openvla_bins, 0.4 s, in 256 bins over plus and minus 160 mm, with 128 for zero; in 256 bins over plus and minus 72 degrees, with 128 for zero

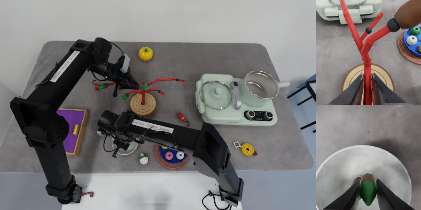R -139 150 724, -19 39 90, 41 -80 43, 20. L -87 -76 683, 74 38 56, -10 88 -47, 8. Camera 770, 4 -46 -89

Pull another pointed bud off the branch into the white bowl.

127 127 127 128 127 128 37 128 128 128 128 129 128 0
